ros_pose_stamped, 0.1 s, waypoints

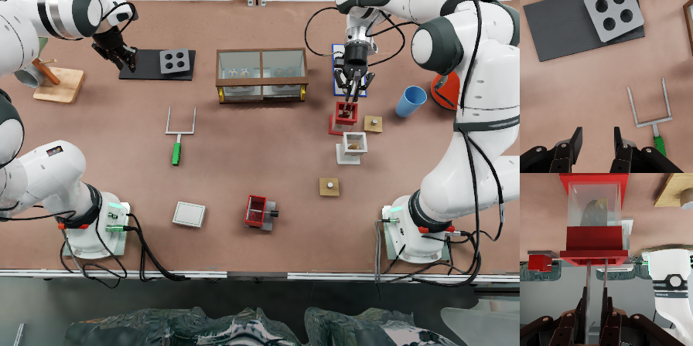R 372 -322 162, -95 10 -30, -10 -99 -1, 28. L 427 416 241, 0 0 -100, -25 -97 0, 41. Camera -234 -27 1034, 36 1 -93, 1 -100 -1
right_pose: {position: {x: 0.3722, y: -0.3221, z: 0.1617}, orientation: {x: -0.807, y: 0.039, z: 0.589, w: 0.032}}
right_gripper: {position: 0.0279}
left_pose: {position: {x: 0.4267, y: 0.4156, z: 0.2414}, orientation: {x: -0.992, y: 0.126, z: 0.000, w: 0.002}}
left_gripper: {position: 0.0406}

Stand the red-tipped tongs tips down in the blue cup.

right_pose: {position: {x: 0.3753, y: -0.3237, z: 0.1544}, orientation: {x: -0.812, y: 0.041, z: 0.581, w: 0.029}}
right_gripper: {position: 0.0247}
left_pose: {position: {x: 0.4265, y: 0.4158, z: 0.2417}, orientation: {x: -0.992, y: 0.122, z: -0.006, w: 0.000}}
left_gripper: {position: 0.0399}
